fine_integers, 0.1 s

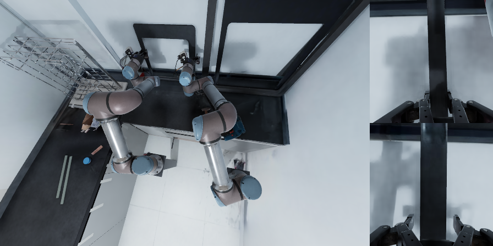R 862 143 263, 97 1 -23, -1 100 1, 76. L 869 547 267, 97 1 -23, -1 100 0, 33. Camera 81 -5 954, 30 14 -94, 18 -98 -9
86154,14343,26266,-74,18036,138,7586,86890,54660,26663,-92,18023,44,3345

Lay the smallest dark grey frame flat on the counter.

87038,14289,26035,-95,18032,123,7587,86889,54659,26662,-80,18014,42,11
